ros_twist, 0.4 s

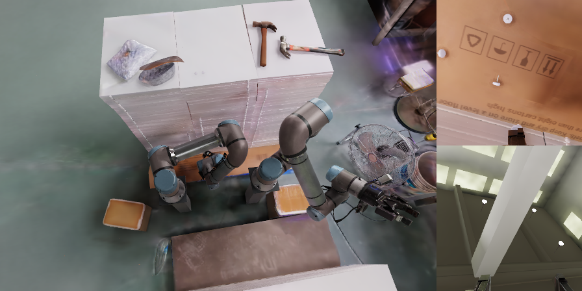R -333 -644 1205, -72 -50 47, 35 -86 -38, 62. L 319 15 257, 42 17 -89, -35 94 1, 1. Camera -340 44 2097, 38 -5 -92, -12 -99 0

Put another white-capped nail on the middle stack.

right_twist: {linear: {x: 0.000, y: 0.000, z: 0.000}, angular: {x: 0.00, y: 0.00, z: 0.00}}
right_gripper: {position: 0.062}
left_twist: {linear: {x: -0.005, y: -0.005, z: 0.063}, angular: {x: 0.01, y: -0.01, z: 0.00}}
left_gripper: {position: 0.000}
